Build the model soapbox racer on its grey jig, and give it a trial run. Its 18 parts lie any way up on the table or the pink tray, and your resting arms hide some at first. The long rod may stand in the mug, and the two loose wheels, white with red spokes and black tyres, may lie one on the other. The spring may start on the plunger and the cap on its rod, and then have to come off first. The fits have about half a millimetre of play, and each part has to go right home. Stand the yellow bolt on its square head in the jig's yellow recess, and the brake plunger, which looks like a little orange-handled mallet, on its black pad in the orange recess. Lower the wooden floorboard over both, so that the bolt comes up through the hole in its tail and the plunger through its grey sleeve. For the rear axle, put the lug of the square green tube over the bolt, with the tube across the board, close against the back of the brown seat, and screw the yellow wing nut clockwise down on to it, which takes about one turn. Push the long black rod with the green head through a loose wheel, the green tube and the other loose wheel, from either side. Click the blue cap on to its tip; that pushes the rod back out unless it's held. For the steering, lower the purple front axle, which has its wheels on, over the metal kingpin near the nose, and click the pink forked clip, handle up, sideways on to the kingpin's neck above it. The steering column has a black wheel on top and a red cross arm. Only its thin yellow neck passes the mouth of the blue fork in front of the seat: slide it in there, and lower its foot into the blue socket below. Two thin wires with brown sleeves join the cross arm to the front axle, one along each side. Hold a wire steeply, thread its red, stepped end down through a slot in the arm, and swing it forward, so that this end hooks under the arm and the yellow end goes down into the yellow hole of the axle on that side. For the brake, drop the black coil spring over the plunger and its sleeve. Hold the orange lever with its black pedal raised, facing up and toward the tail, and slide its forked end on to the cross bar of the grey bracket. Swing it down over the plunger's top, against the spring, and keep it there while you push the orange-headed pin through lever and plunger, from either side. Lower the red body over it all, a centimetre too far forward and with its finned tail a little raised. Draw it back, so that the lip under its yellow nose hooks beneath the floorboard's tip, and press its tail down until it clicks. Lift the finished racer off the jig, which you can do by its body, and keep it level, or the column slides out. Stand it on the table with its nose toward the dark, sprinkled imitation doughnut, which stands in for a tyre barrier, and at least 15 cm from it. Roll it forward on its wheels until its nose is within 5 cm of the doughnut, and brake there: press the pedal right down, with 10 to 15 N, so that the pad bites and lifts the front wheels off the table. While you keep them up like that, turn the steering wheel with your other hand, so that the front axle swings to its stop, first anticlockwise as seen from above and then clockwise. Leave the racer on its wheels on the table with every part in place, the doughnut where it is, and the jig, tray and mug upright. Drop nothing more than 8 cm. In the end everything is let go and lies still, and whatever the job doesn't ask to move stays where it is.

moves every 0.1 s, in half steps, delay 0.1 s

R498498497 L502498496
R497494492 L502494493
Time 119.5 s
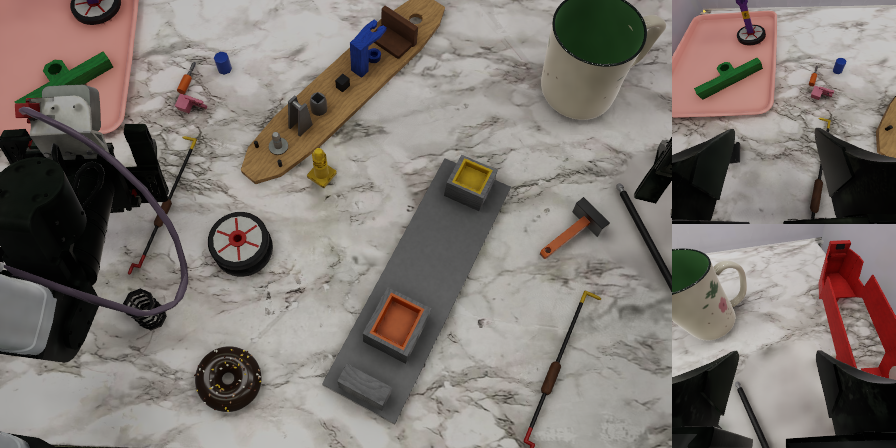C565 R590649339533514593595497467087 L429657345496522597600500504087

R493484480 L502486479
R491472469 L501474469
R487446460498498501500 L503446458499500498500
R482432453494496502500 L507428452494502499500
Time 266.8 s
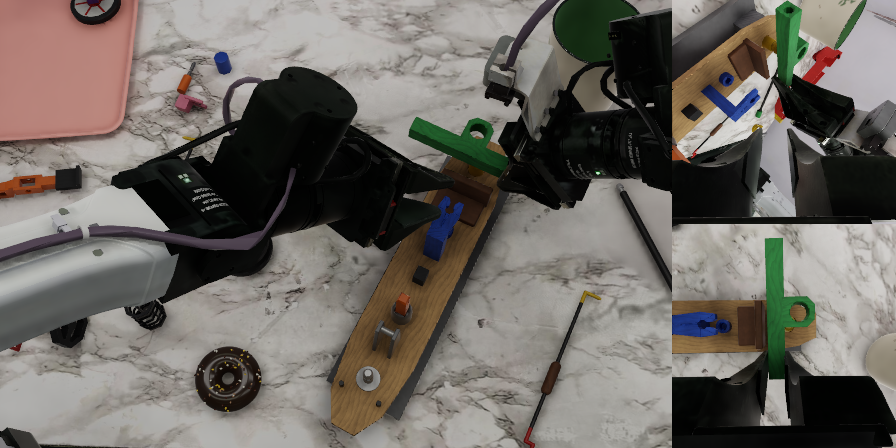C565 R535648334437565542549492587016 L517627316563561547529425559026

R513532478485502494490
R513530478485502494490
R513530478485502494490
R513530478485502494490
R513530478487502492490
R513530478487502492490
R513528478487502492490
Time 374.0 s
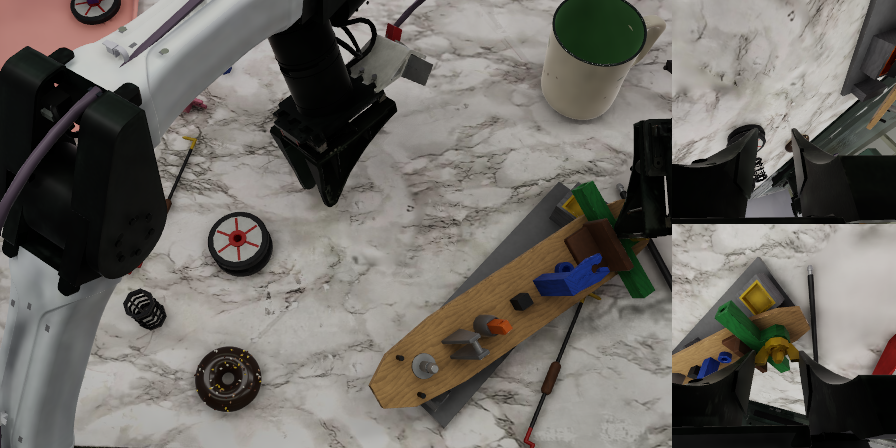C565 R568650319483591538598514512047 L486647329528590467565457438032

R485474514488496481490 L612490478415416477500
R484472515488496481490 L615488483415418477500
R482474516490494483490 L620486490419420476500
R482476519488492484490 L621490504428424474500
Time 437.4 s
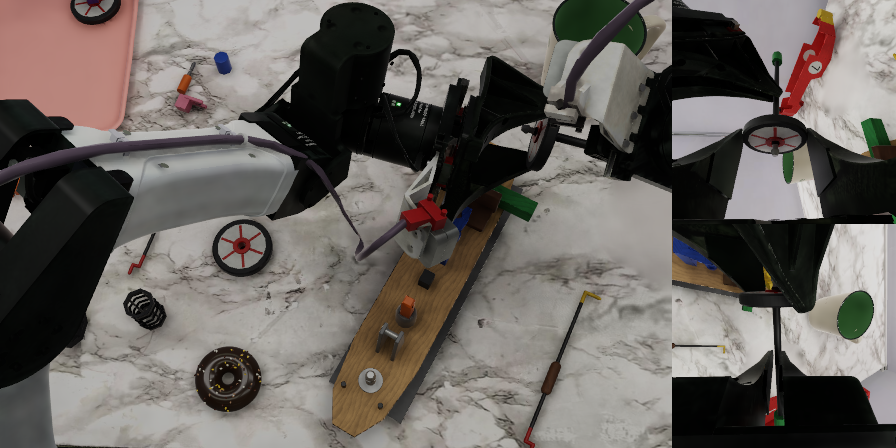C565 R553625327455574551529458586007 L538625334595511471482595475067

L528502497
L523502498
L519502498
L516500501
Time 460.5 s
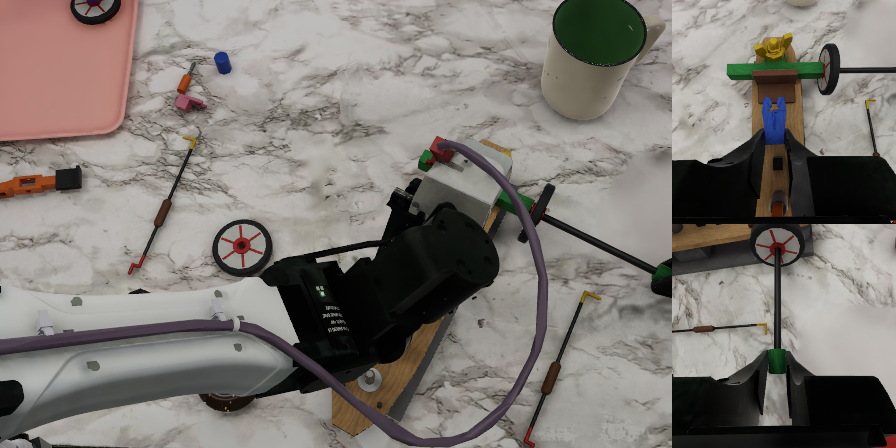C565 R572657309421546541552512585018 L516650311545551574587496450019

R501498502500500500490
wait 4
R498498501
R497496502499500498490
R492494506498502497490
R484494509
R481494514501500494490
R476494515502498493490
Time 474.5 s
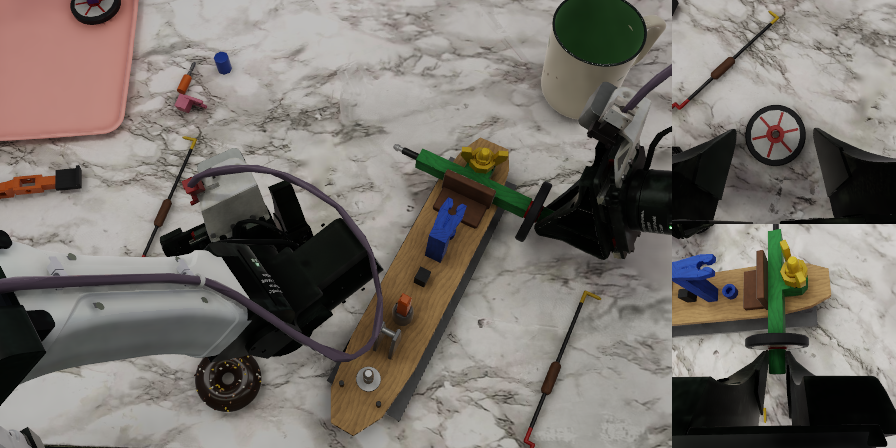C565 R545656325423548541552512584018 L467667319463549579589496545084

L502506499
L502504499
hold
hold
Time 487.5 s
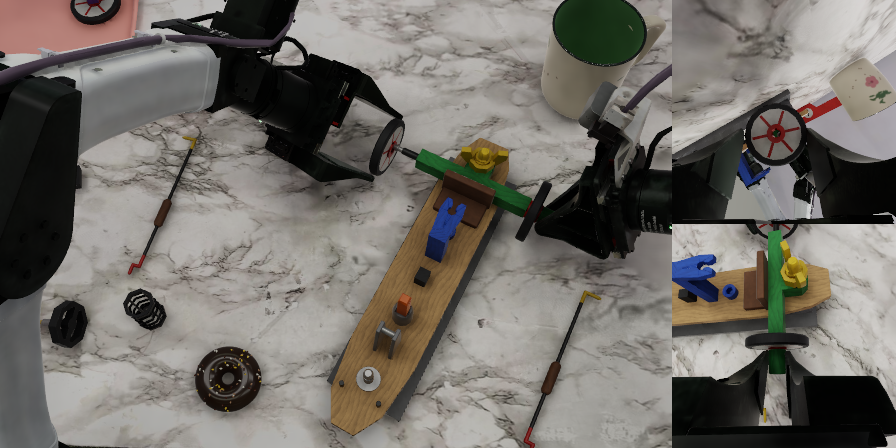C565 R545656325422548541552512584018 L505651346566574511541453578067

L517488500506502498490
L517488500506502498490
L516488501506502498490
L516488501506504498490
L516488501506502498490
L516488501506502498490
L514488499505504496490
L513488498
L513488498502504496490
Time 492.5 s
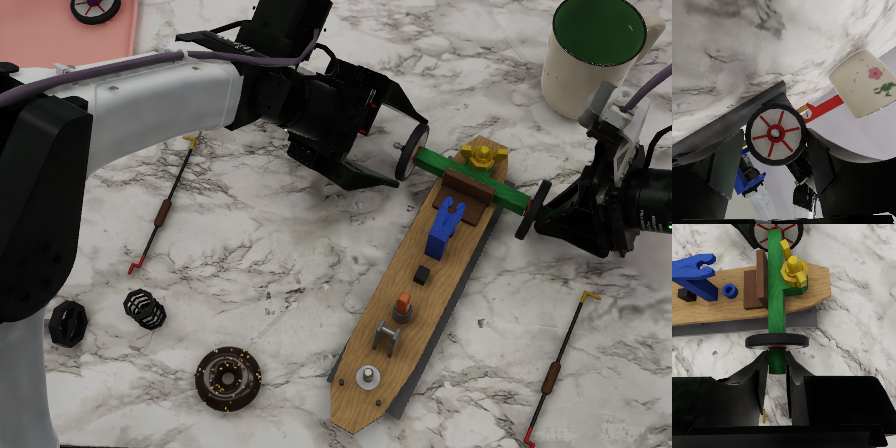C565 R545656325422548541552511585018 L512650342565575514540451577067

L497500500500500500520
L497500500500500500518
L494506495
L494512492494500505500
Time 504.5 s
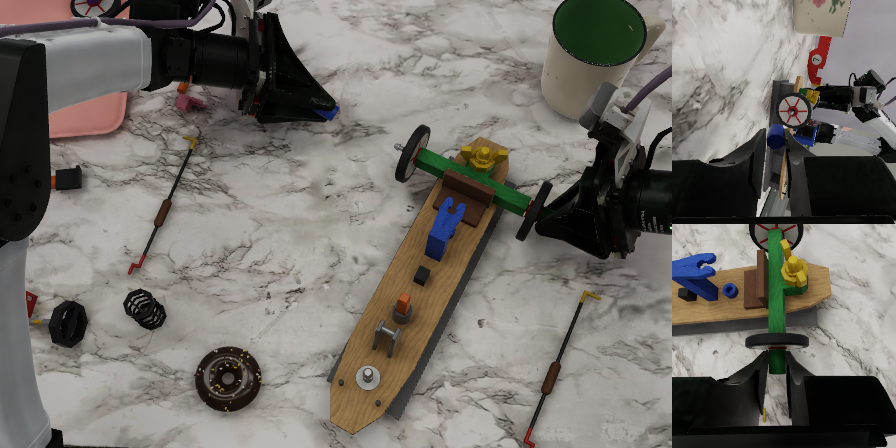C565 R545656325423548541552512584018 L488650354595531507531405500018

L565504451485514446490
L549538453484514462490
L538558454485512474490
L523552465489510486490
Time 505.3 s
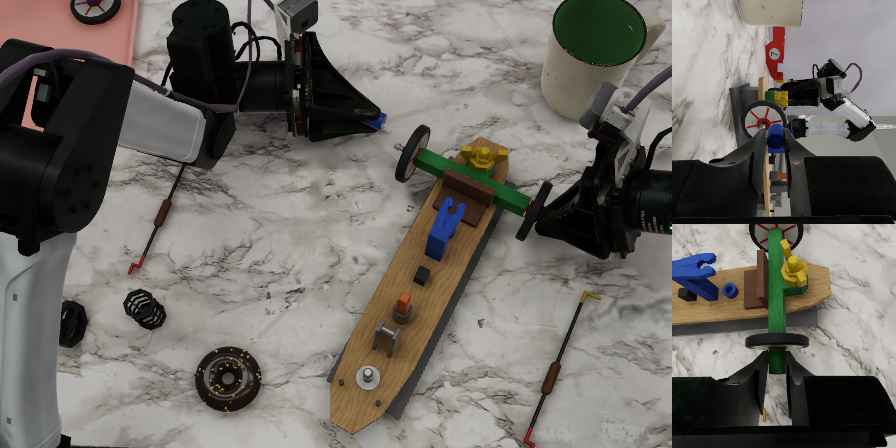C565 R545656325423548541552512584018 L499648349600504503504400503018

L500548480490506500490
L500550480488508501490
L500552480490508503490
L498548481490506503490
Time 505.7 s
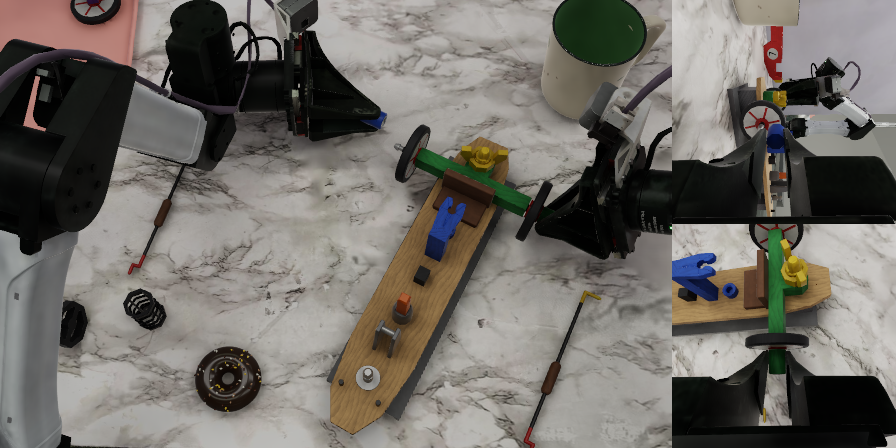C565 R545656325423548541552512584018 L499649349600503502503400503018

L500530487494504502490
L501512492
hold
hold
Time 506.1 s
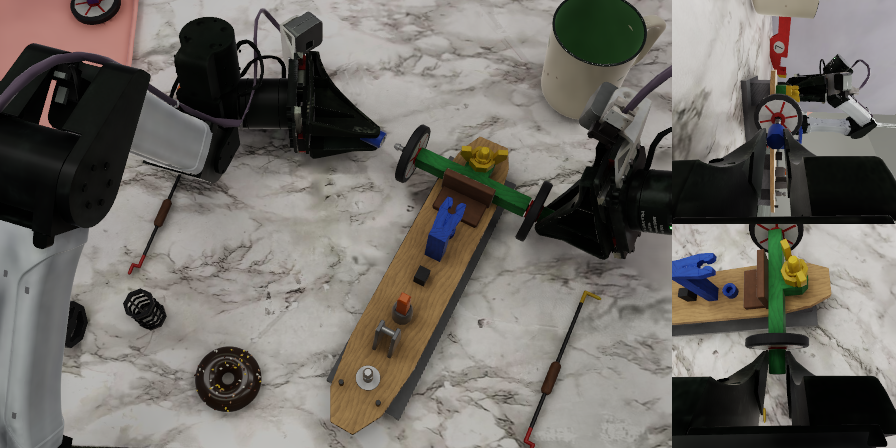C565 R545656325423548541552512584018 L499654347600504500504400507018

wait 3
L501500502
L504500502
L506500501500502500490
L508500501
L510500503500504500490
L508500504
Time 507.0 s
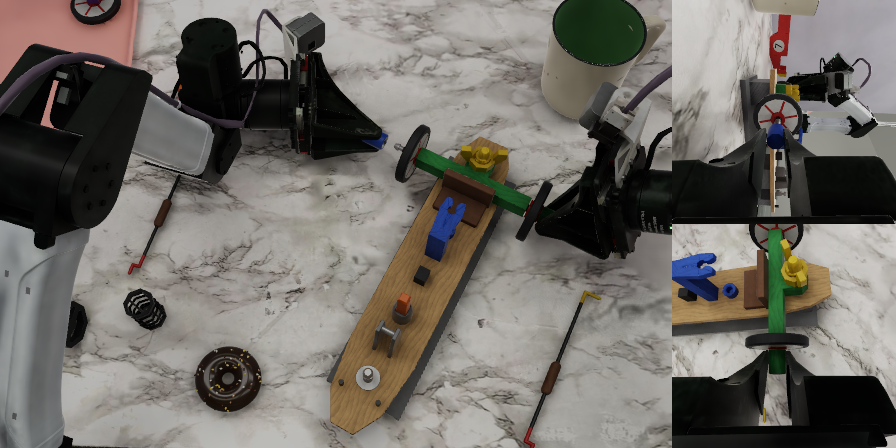C565 R545656325423548541552512584018 L499654346600504499504400507018

L508498507
L506496508
L506494511
L506492511
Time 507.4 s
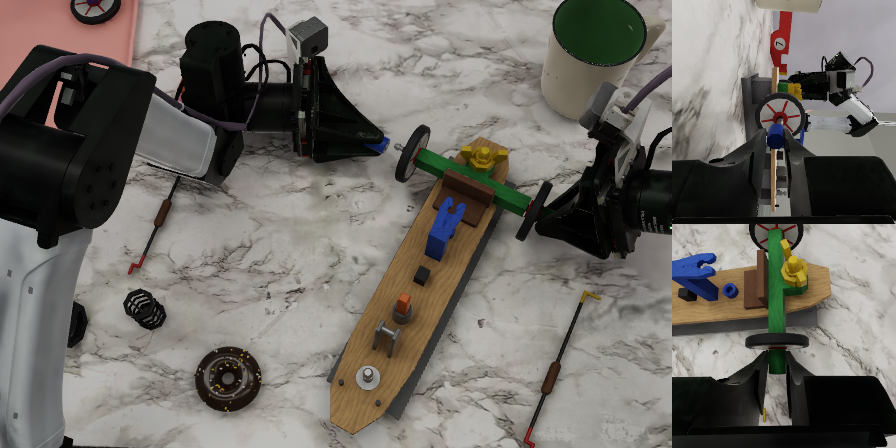C565 R545656325423548541552512584018 L500655345600504498504400508018

L506492511
L504494509
L502498503
hold
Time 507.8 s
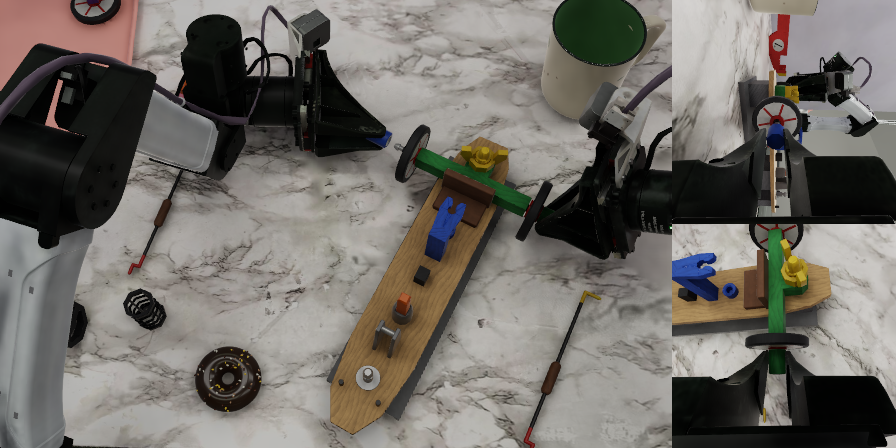C565 R545656325423548541552512584018 L500654347600504498504400506018

hold
hold
hold
hold
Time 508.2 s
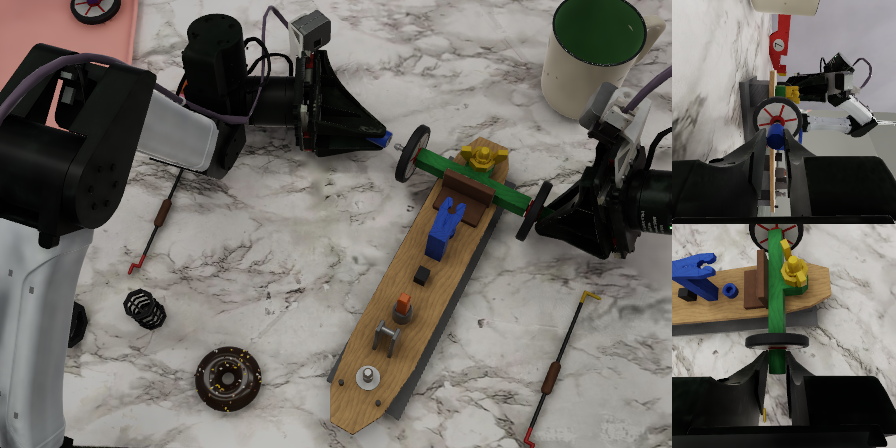C565 R545656325423548541552512584018 L500654347600504497504400507018

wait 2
L502500499
L502502499
L505502496500502500490
L506502498
L508502497
L508500497
L506498498
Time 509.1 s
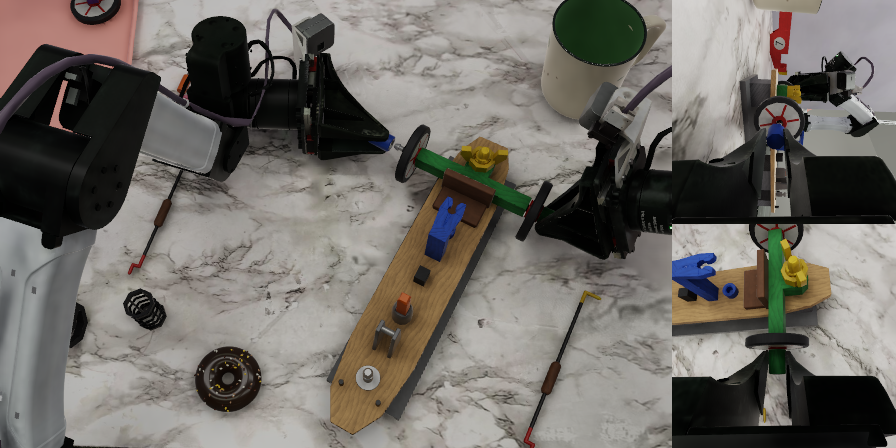C565 R545656325423548541552512584018 L501655346600504496505400508018

L507496500
L507496500
L507498500
L507498500
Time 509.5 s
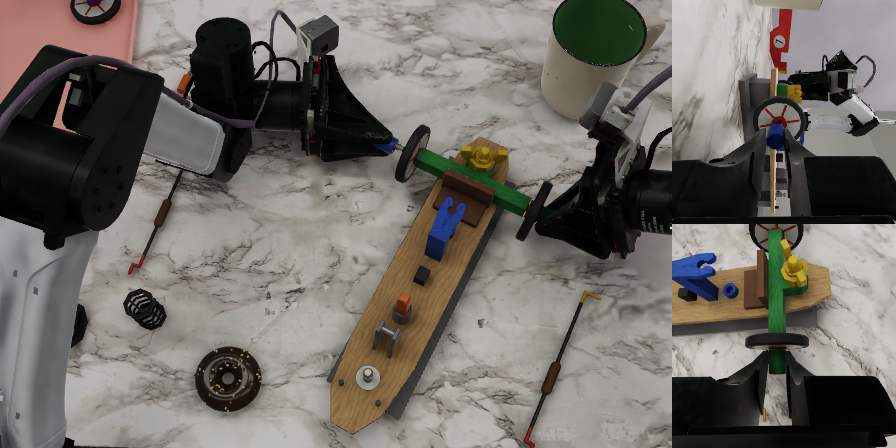C565 R545656325423548541552512584018 L502655345600504496505400508018

L507498500
L508498501
L507498500
L509496498
L507498500
L507498500
L506498501
hold
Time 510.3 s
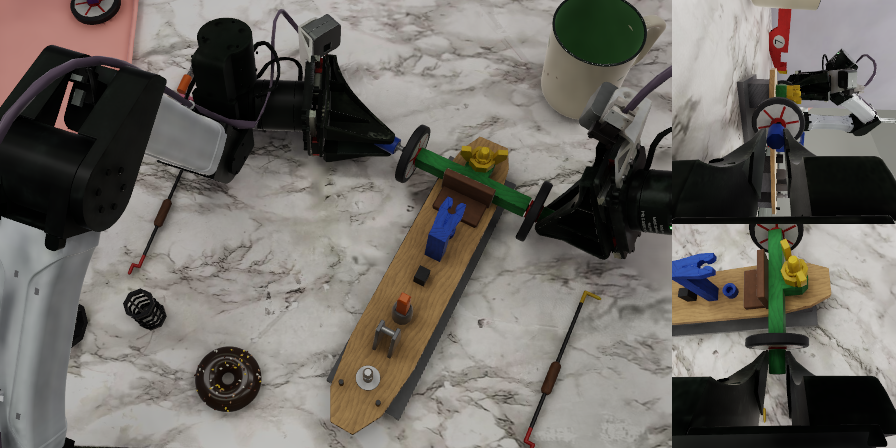C565 R545656325423548541552512584018 L503654345600504496504400506018

hold
hold
hold
R498500501 L502500499
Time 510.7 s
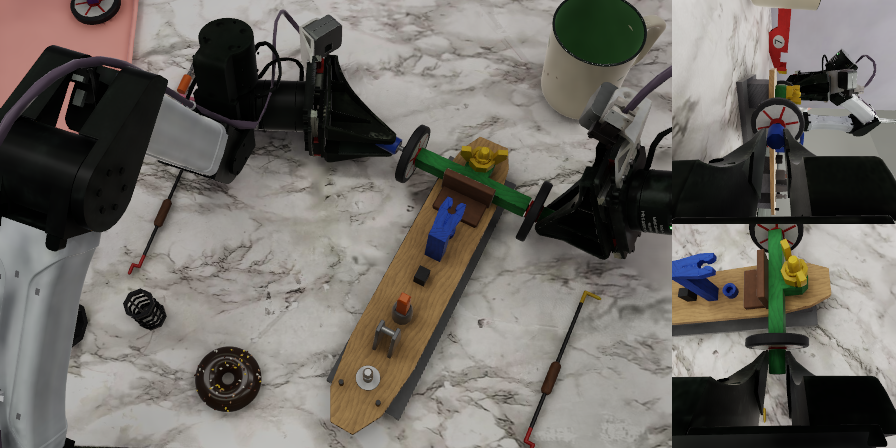C565 R545656325423548541552512584018 L503654345600504496504400507018

hold
L506500498
R497500502 L506500498
R495500504 L506500498
R495500504 L508500497
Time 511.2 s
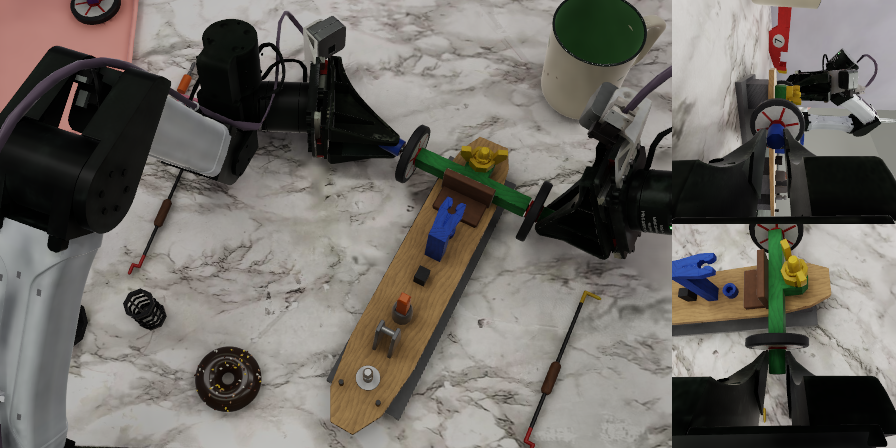C565 R545656325423548541552512584018 L504654344600504495504400507018

R494500505 L509500496
R494500505 L511500494
R494500505 L509500496
R494500505 L509500496
R494500505 L509500496
R494500505 L509500496
R495500506 L509500496
R495500504 L508498497
R495500504
R496500505
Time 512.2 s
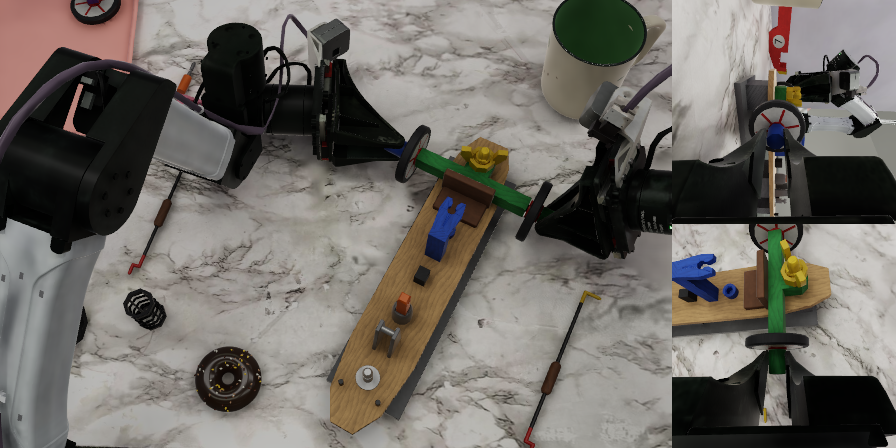C565 R545656325423548541553513584018 L505654343600504496504400507018

R496500505
R496500505
R496500505
R496500505
R496500505
R495500506 L502500499
R492500506 L503500498
R492500506 L506500498
R490500507 L508500497
R490500507 L508500497
R492500509 L508498497
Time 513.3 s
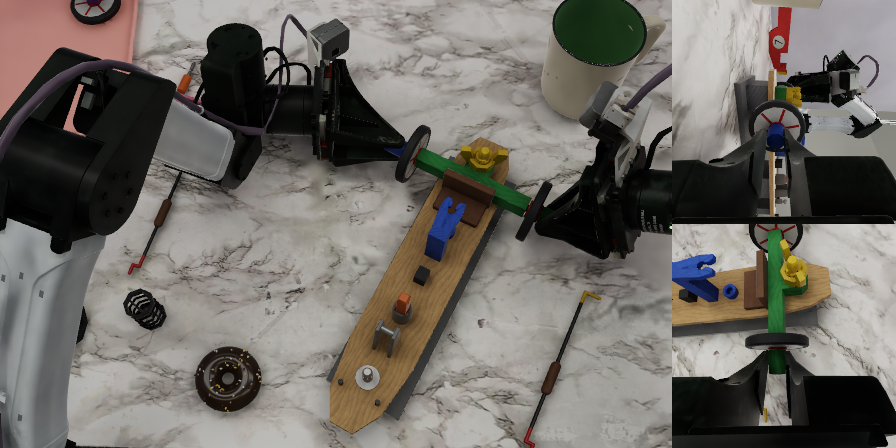C565 R545656325423548541553513584018 L505654343600504496504400507018

R490500507 L506500495
R492500509 L506500495
R490500507 L506500495
R492500509 L506500495
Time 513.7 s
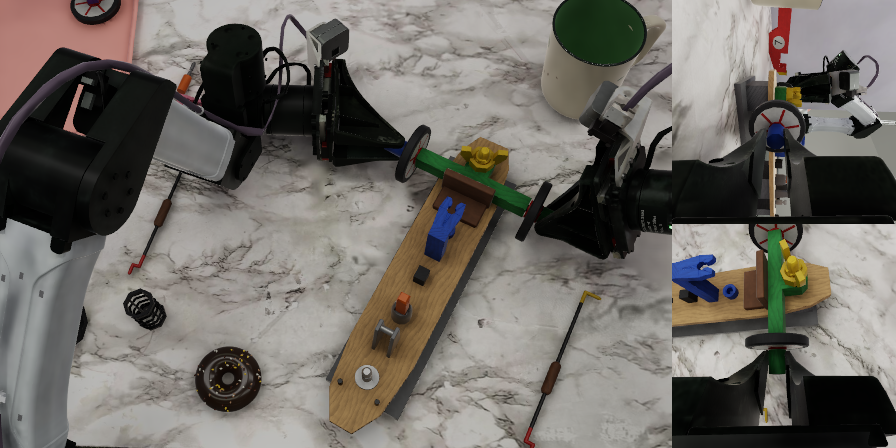C565 R545656325423548542553513584018 L505654344600504496504400507018

R492500509 L506500495
R492500509 L506500495
R492500509 L506500495
R492500509 L506500495
R492500509 L506500495
R492500509 L506500495
R492500509 L506500495
R496500508 L503500498
R498500507 L498500501
R502500503 L495500504
R507500502 L492500506
R508500501 L490500507
R510500500 L489498508
R510500500 L490500507
R510500500 L490500507
R510500500 L490500507
R510500500 L490500507
R509500498 L490500507
R507500500 L490498507
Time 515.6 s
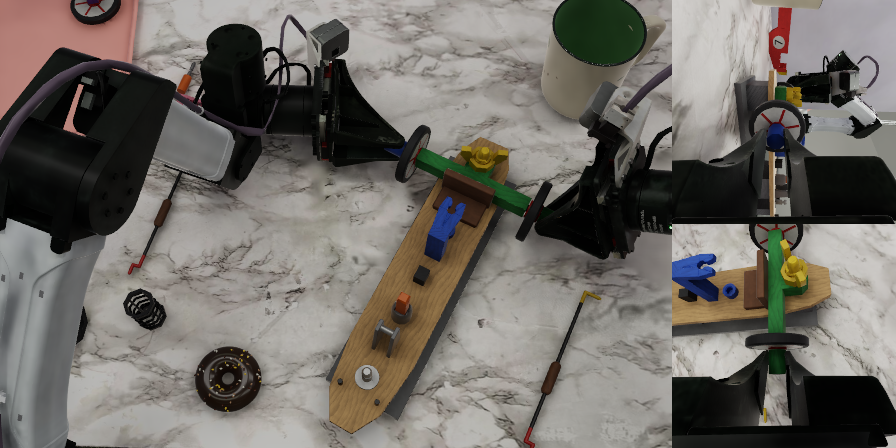C565 R545656325423548541553512584018 L505654343600504496504400507018

R503500498 L490498507
R503500498 L492498506
L495498504
L495498504
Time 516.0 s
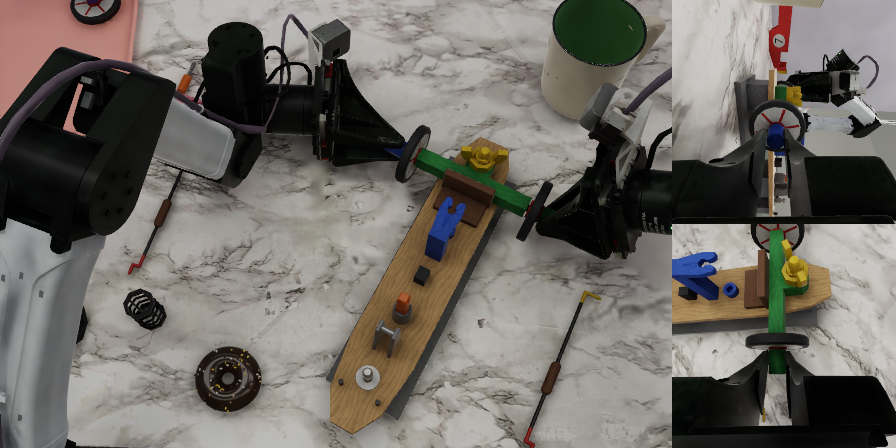C565 R545656325422548541552511585018 L505654343600504495505400508018

L495498504
L495498504
L495498504
L495498504
L495498504
L495498504
L495498504
L495498504
R502500499500502500516 L495500504
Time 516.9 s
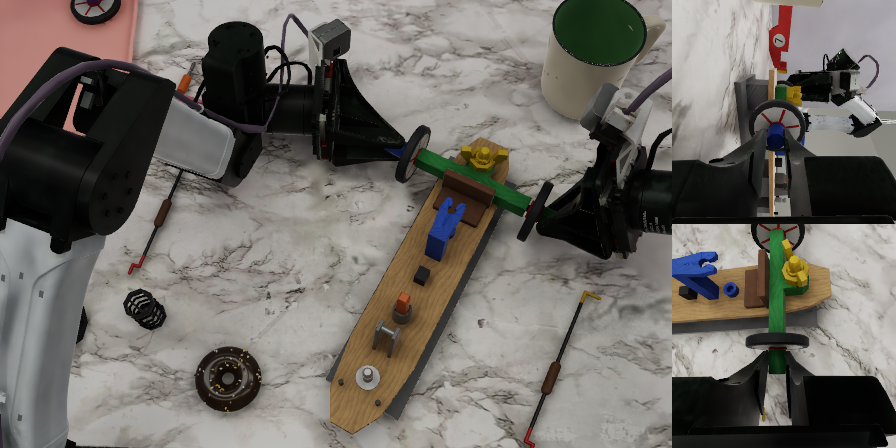C565 R545656325422548541551511585018 L505654343600504495505400508018

R502500499500502500516 L495498504
R502500499500502500514 L495500504
R500498507
R501498512508502497500
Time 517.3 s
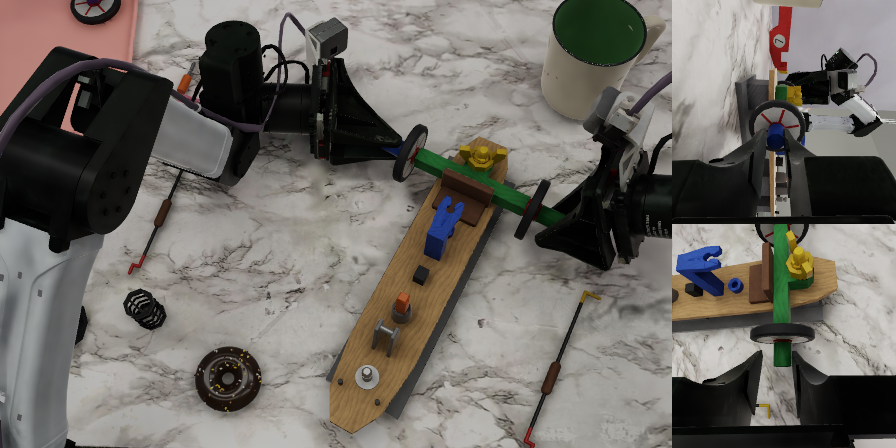C565 R545657323421548539551515584032 L505655344600504495505400507018

R501498512508502497500
R502498513508502497500
R504496512508502497500
R504496509505502496500
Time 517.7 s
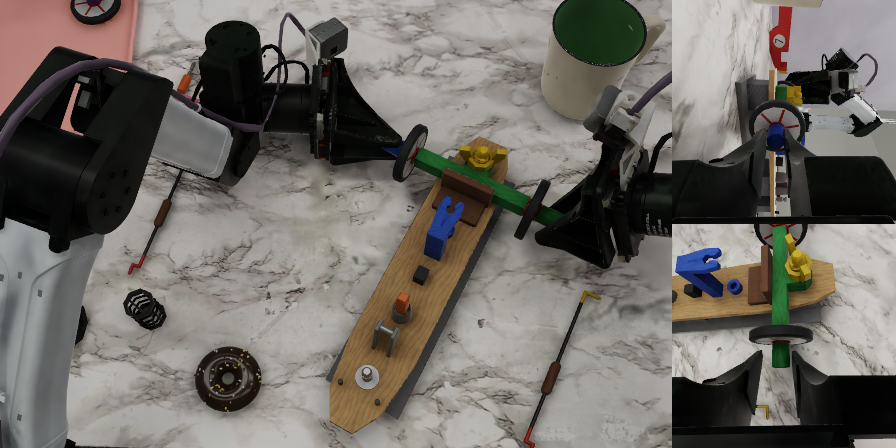C565 R545656324421547540551514585032 L505655344600504495505400507018

R508490504
R512480499
R517462492499502498500 L502498499500500500516
R521446484 L502498499500500500516
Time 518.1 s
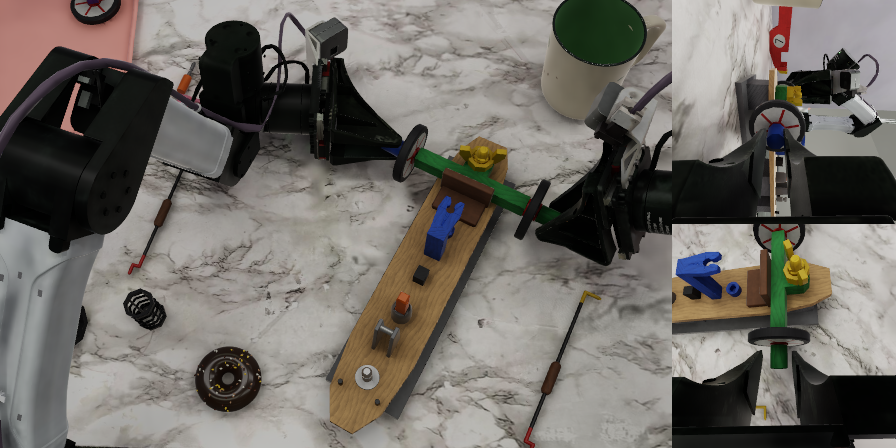C565 R546655324422547541552512585032 L504655344600504495505400507018

R517430472491496502500 L500498500500500500514
R508418464488492507500 L505498494
R488420434472484516500 L501496492
R472430403458478527500 L489494498
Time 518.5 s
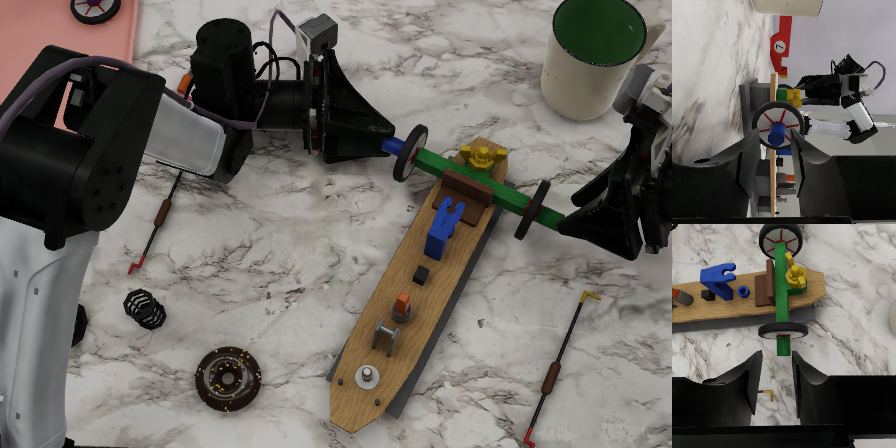C565 R549646322422548541553513584032 L503655346600504498505400507033

R458448371441472537500 L468486507
R449460353428466544500 L452480513
R447478347423466548500 L428470527
R448492351422468549500 L417458536503506500500
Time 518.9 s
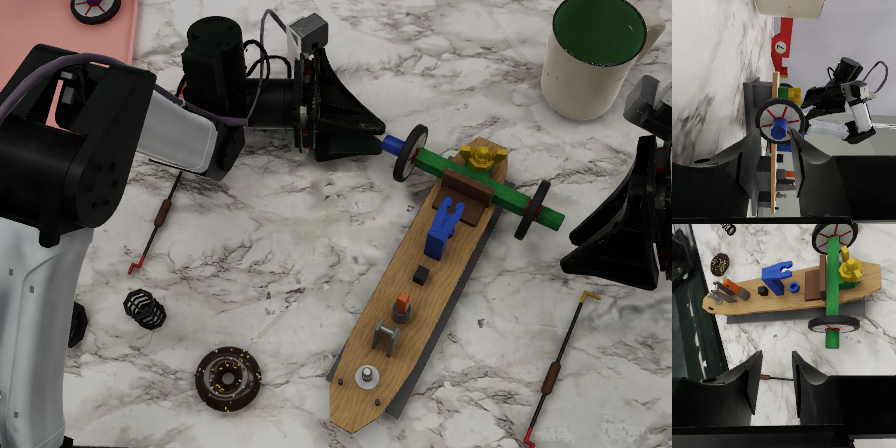C565 R544640307413544521539539583032 L499655348600505499505401509033

R454498372435476544500 L405448547506508501500
R460500390449482539500 L399442552508508501500
R466496415465486529500 L396448551514500509500
R474492442474492522500 L394460545519492518500
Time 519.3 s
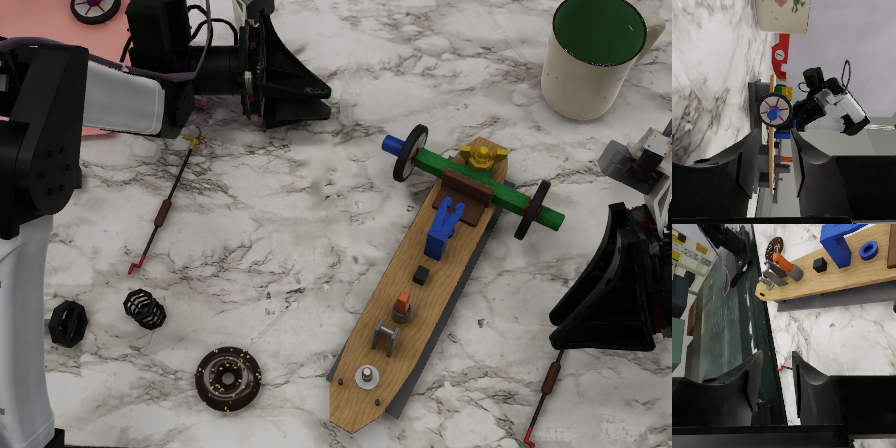C565 R539644290405532499522566571032 L483650358600507504507400505033

R483486468484496515500 L405474534527478532500
R486484478487498512500 L419486529537466545500
R490484483486498511500 L429496529545454556500
R490486483484498509500 L431504535551446564500
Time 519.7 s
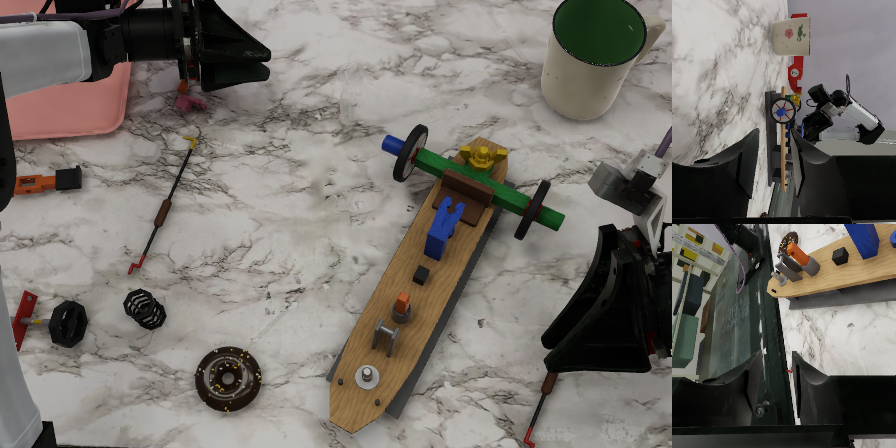C565 R538644287404528496517569570032 L468645366596519520521403493033

R490486483484500509500 L433510541555440566500
R491484484486500508500 L430512553559436568500
R492484486488500507500 L424508562565434569500
R495488486488500504500 L418500574570432570500
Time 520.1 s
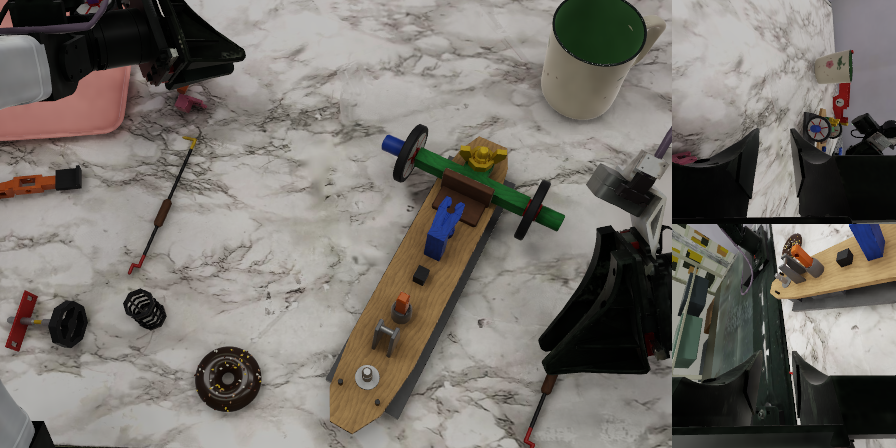C565 R537643286403525495515571569032 L460648368577539551554417483033

R497492490490500503500 L417490576573432570500
R500496493493500500500 L419482576574432572500
L417472576574432572500
L411464575577430572500
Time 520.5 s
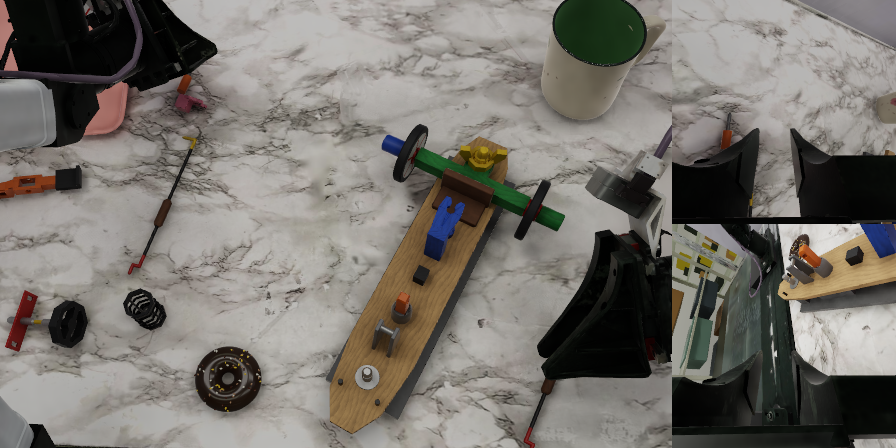C565 R536642284403523494514574565032 L451653376542542580583446485033

L404458575576430568500
L399466572574432565500
L385490570559440555500
L374504565548448547500
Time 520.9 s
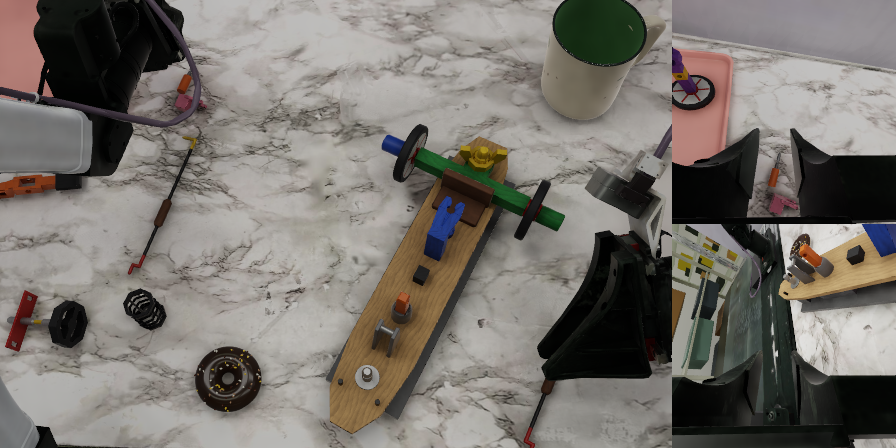C565 R536642284403523494514575565032 L440653387505520598598479499033

L371498572537464532500
L370480583533476520500
L387476576527486512500
L416488561518496507500
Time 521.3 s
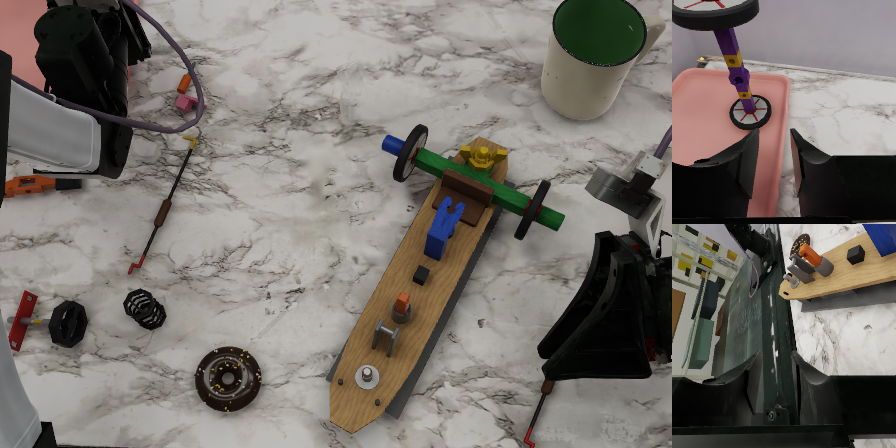C565 R536642284403523494513575565032 L420658398484507599599494516033

L461502542511504504500
L490510530505510504500
L512510519504510502500
L516508515504510502500
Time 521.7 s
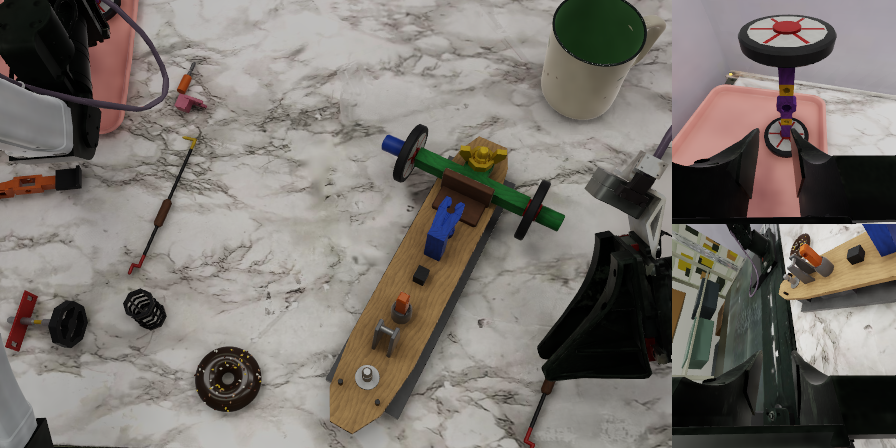C565 R536642284403523494514575565032 L409657403480502598598496520033

L520508513503508500500
L517508512503508500500
L516508511503506500500
L514508512503506500500
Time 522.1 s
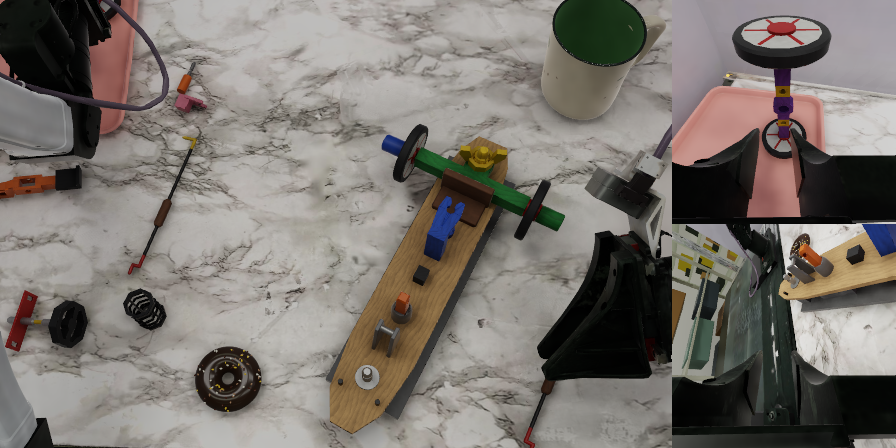C565 R536642284403523494514575565032 L409657404481501598598496519033

L512508509503506500500
L506502505
L505496504
L504490502
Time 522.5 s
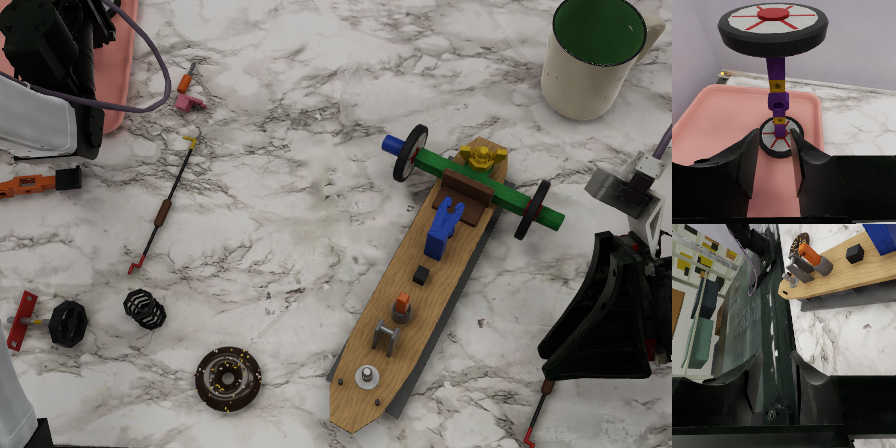C565 R536642284403523494514575565032 L410659405483502599598496517033

L501492502
hold
hold
hold
